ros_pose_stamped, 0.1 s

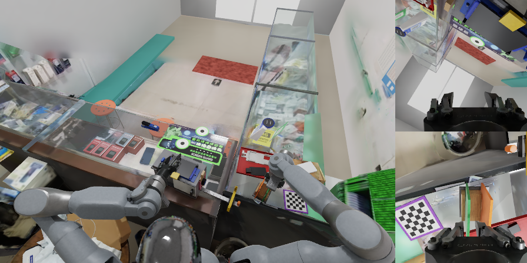R 394 -468 160, 20 -16 -97, 62 79 0, 20. L 474 16 347, 89 -32 -33, 14 87 -47, 55. Camera -105 -49 1154, 67 -5 -74, -6 -100 1
right_pose: {position: {x: 0.3937, y: -0.4675, z: 0.1600}, orientation: {x: 0.325, y: 0.937, z: -0.044, w: 0.122}}
right_gripper: {position: 0.0204}
left_pose: {position: {x: 0.4741, y: 0.0156, z: 0.3467}, orientation: {x: -0.071, y: 0.811, z: -0.244, w: 0.527}}
left_gripper: {position: 0.0554}

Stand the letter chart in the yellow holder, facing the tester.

right_pose: {position: {x: 0.3960, y: -0.4680, z: 0.1535}, orientation: {x: 0.324, y: 0.937, z: -0.043, w: 0.122}}
right_gripper: {position: 0.0203}
left_pose: {position: {x: 0.4740, y: 0.0156, z: 0.3465}, orientation: {x: -0.071, y: 0.812, z: -0.244, w: 0.526}}
left_gripper: {position: 0.0562}
